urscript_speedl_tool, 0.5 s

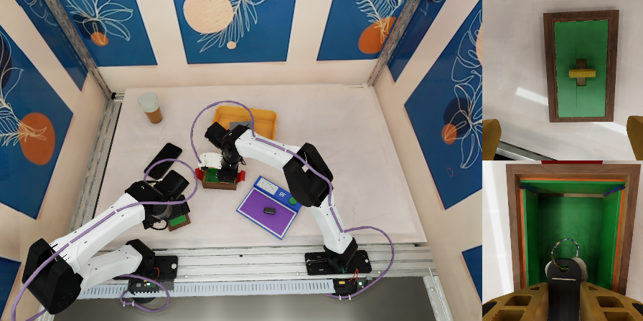R -74 908 472, -23 97 0, 8 2 100, 21. L -255 880 318, -11 97 22, 92 1 39, 91. Camera 961, -2 86 51, 100 2 0

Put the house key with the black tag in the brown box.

speedl(in_tool([-0.005, 0.000, 0.017, 0.01, 0.01, -0.01]), a=5) # right
rq_move(209) # right
speedl(in_tool([0.000, 0.000, 0.000, 0.00, 0.00, 0.00]), a=5) # left
rq_move(5) # left
